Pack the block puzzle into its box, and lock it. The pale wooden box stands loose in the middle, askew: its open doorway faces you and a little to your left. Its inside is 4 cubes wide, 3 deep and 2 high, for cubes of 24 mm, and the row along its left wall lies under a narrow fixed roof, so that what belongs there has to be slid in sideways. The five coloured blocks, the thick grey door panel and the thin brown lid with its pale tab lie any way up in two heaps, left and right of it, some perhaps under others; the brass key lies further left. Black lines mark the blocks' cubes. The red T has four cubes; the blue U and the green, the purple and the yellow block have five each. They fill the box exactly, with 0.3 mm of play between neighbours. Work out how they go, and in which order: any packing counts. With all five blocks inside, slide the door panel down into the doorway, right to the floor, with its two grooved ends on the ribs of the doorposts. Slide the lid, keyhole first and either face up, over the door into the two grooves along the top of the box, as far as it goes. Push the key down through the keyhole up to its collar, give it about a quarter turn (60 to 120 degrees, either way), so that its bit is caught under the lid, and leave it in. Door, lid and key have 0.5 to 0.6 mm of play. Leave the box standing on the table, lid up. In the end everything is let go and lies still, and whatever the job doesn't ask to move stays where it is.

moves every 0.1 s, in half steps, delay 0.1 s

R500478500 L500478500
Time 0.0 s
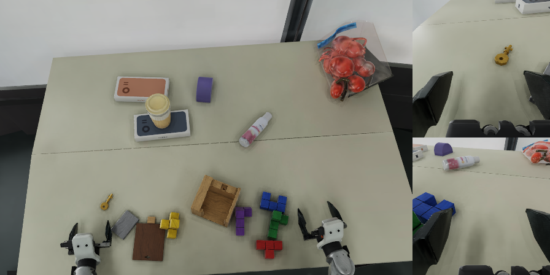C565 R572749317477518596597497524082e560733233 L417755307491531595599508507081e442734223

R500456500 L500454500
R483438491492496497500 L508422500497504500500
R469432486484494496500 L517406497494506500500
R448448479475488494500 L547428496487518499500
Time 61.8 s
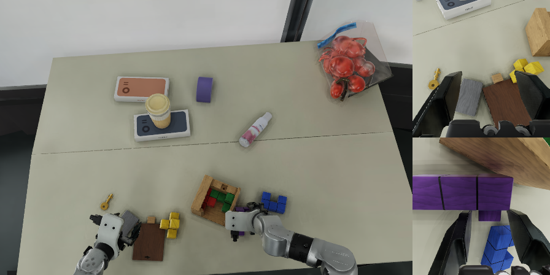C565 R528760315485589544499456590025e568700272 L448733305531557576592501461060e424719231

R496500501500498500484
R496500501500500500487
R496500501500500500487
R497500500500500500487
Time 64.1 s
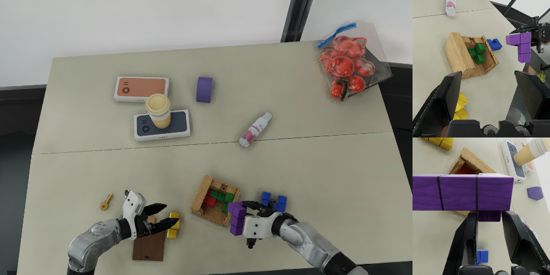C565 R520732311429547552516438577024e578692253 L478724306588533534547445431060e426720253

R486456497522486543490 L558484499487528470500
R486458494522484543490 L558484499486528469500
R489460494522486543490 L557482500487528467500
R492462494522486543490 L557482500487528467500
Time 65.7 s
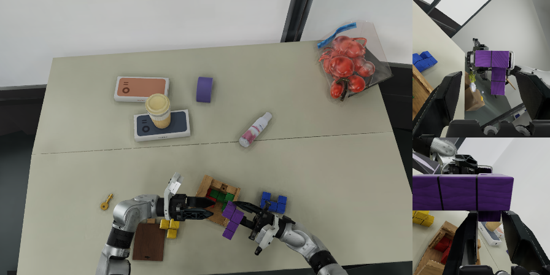C565 R511720308411470533545438564024e570717259 L501718308599490493488423437060e441725271

R511490503507502513490 L507488496
R510492501 L506488497
R507492501 L506488497
R506494500 L506490497
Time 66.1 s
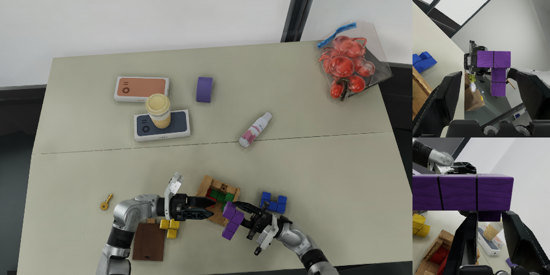C565 R512720308412467533547438563024e567720260 L502717307599489492487423437060e441724272

R504496499 L503492497
R504496499 L501494499
R503498500
hold
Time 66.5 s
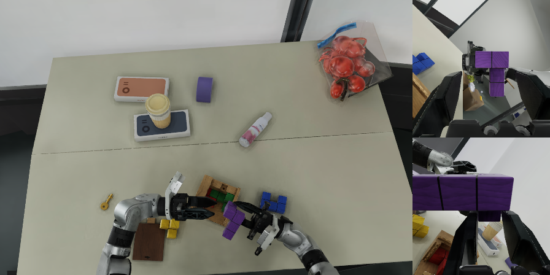C565 R512719308412466533547438563024e567720260 L502716307599489492486424437060e442724272

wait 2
L513496496503500500500
L523492492506500500500
L521492493
L517494497
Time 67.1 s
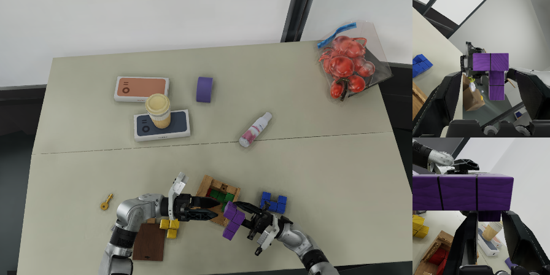C565 R512719308412466533547438562024e567720260 L505715306599489491486425435060e443725272

L516498499
L517498497
L516498499
L517496500
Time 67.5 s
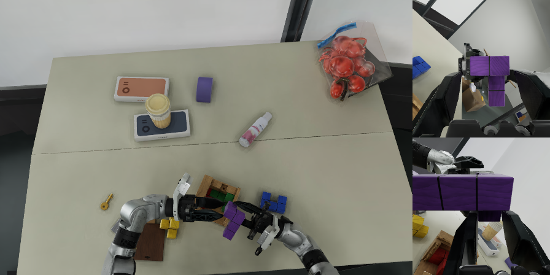C565 R512719308412466534548438562024e567720260 L508715306599489491486425435060e445726273

L517496500
L514498497
L507500499501500501474
L503500500501500501474
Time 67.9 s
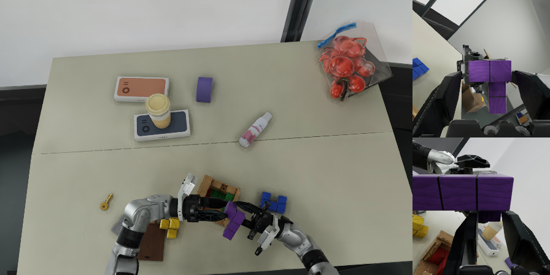C565 R512719308412466534548438562024e567720260 L510715306599489491486425435048e446726273

L501500501500500500485
L500500500500500500487
L500500500500500500487
L500500500500500500487
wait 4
R500500500499500499514
R500500500499500499512
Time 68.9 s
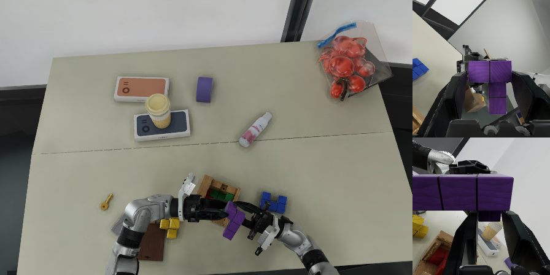C565 R512719308412466534548438562026e567720260 L510715306599489491486425435047e446726273

R500500500500498500508
hold
hold
hold
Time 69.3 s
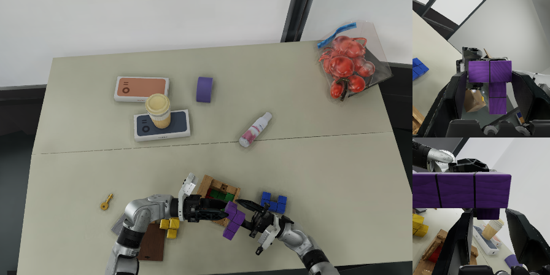C565 R513719308412467534547438563034e567720260 L510715306599489491486425435047e446726273

R518506490
R540514483
R564524482493506499500 L501506501511506509490
R575532482484512496500 L501514504523514517490
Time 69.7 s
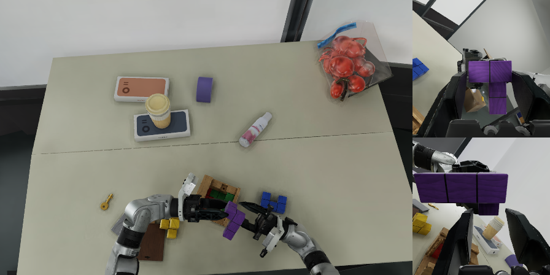C565 R520722305412468535548439564034e569720257 L511714306599492488486428432047e446725275

R554524486484508496500 L501516507521512516490
R534516497479512496516e521492462 L500522508521512518490
R524514504470516493516e529480455 L499522507525514520490
R523512509465520490509 L499524510531516526490
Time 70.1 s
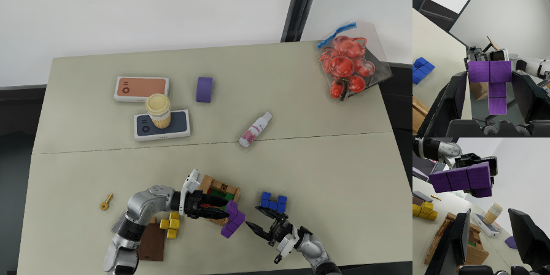C565 R527725305415477547552448568049e573716252 L511716307597505478486438423047e447719279

R517508511466518491500 L497528511531518526490
R517514509463520491500 L497528511531518526490
R520516509462520493500 L496530513534518526490
R520518509459522493500 L494528511534518526490
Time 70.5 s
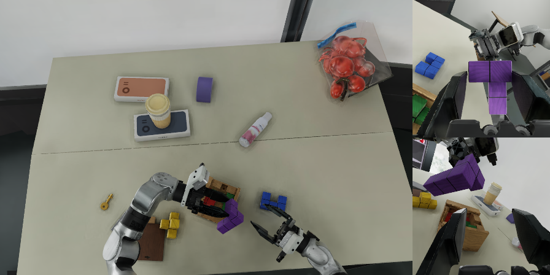C565 R530727306420493560557460571050e578707246 L511720308592524469484452414047e449713283

R520518509460522494500 L494526514534518526490
R521520507459522493500 L494526514534518526490
R524520507459522493500 L494526514534518526490
R525522506459522493500 L496526513534518526490
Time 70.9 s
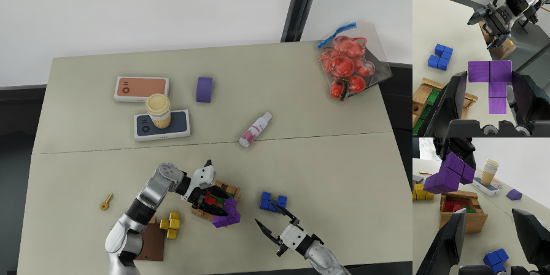C565 R534729308429512569565473571050e580697244 L511724309583543465478468408047e451708286

R524522504459522493500 L496524516535518527490
R524520504459522493500 L496522516537518526490e511466511
R524520504459522493500 L496522516535518524490e510464510
R525520506459522493500 L494524514534518526490
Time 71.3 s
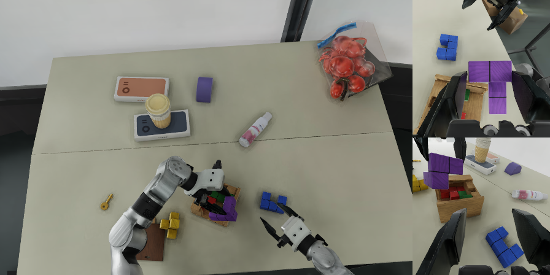C565 R538731309439532573573487567050e579688243 L511727311571562467470485406047e454703288

R525520506460522491500 L496522516532518524490
R525516506460522491500 L494522517534516526490
R523516503463520491500 L494520517531514523490
R520512503473514493500 L494514514524510519490
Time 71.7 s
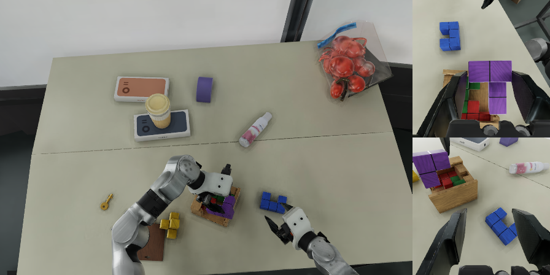C565 R541733310449549571580497560050e578683243 L510731312559576471462495408047e456700289

R513508501487508496500 L497512511517506517490
R510504501496504496500 L497514508514502517490
R508500503 L497516508513498518490e506476503
R508498503 L496516510514498520490e506474503
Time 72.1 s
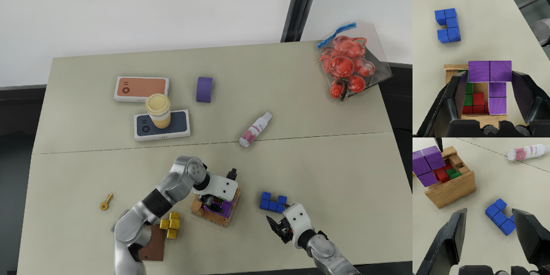C565 R542735309451554569582500558050e578682243 L510733313549584476458499409047e458698290

R507498504 L496510507508498514490
R506498503 L496508507504496507490
R504500501 L499500507
L501496507
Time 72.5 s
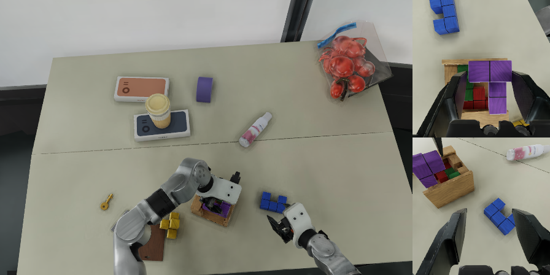C565 R542734310452554569582499558050e578681243 L510735313544587479458499409047e458696290

L500496508
L499496507
L499496507
L500496506
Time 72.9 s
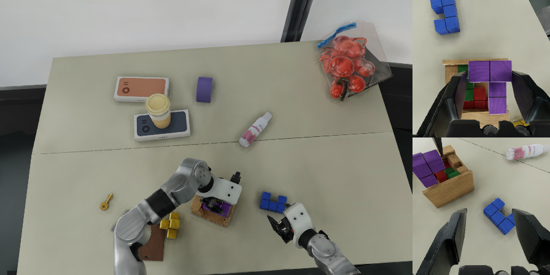C565 R543734310452554569582499557050e578681243 L510735313544587480458500409047e458696290

L499496504
hold
hold
hold
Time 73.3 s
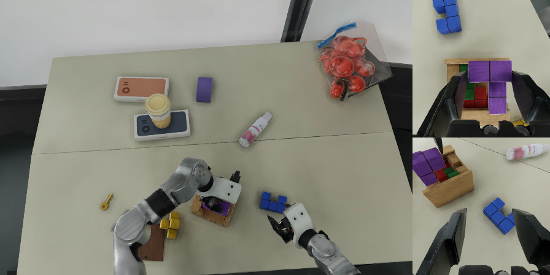C565 R543734310452554569582499557050e578681243 L510734314544587480459500409047e458696290

hold
L499502501
L497504503499500499490
L497508503
L497514500
L500514497
L501514499
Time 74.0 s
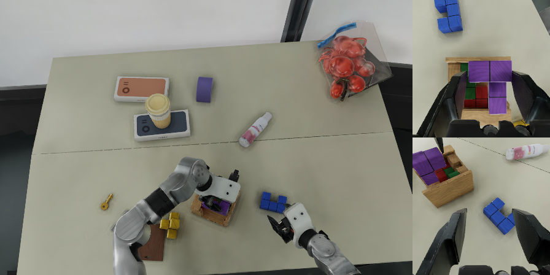C565 R543734310452554569582499557050e578681243 L509735314545587480459500409047e458696290

L501512501
L500516500
L499518499
L499520499e501496501
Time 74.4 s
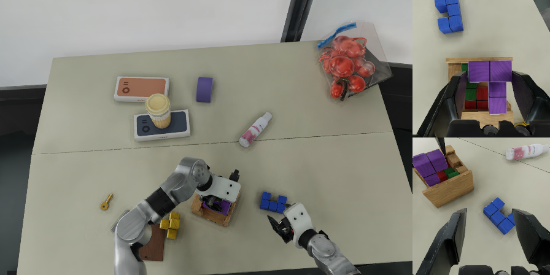C565 R543734310452554569582499557050e578681243 L510736315546587480459500409047e459696290

L500520497e501496501
L499518493
L497518494
L497514494
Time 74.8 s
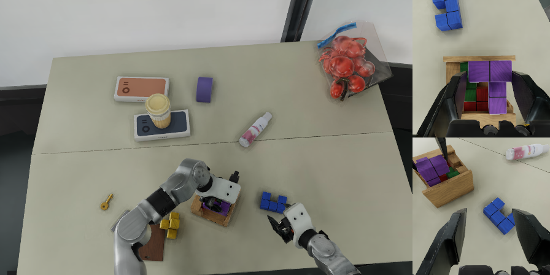C565 R543734310452554569582499557050e578681243 L510739315545587481460501409047e459696290

L499516493
L500516494
L499518496
L499518496
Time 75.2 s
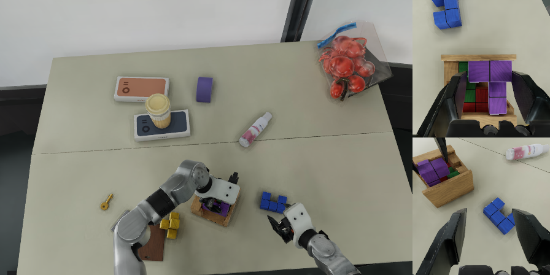C565 R543734310452554569582499557050e578681243 L510741314545587480459501409047e458697290

L501518493
L501516490
L500518492
L497522492
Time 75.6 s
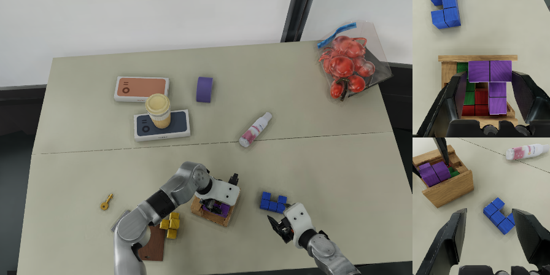C565 R543734310452554569582499557050e578681243 L510742314545587481459501409047e458698290

L497518494
L497514494
L496514496
L499516496
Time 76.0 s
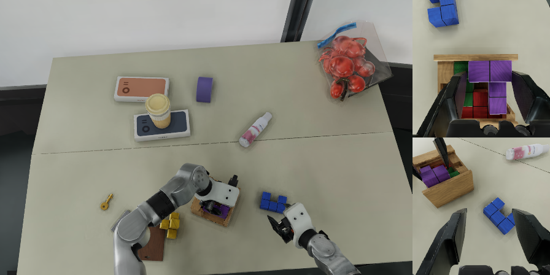C565 R543734310452554569582499557050e578681243 L510744313546587480459500409047e458699290

L500516500
L501516501
L503516500
L503514500
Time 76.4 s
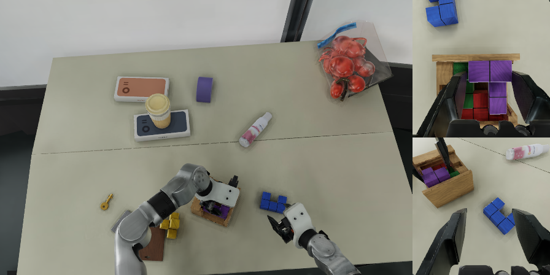C565 R543734310452554569582499557050e578681243 L510745314546587480459500409047e459699290

L500500500
hold
hold
hold
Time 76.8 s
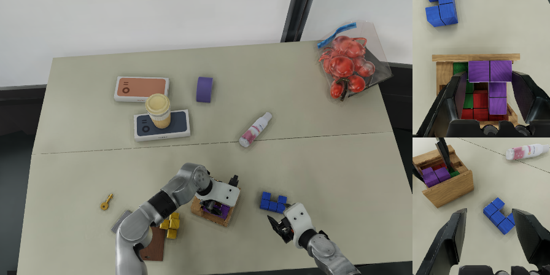C565 R543734310452554569582499557050e578681243 L510745314545587479459499409047e459699290

hold
L500498500
L500496500
L500494497
L499494493
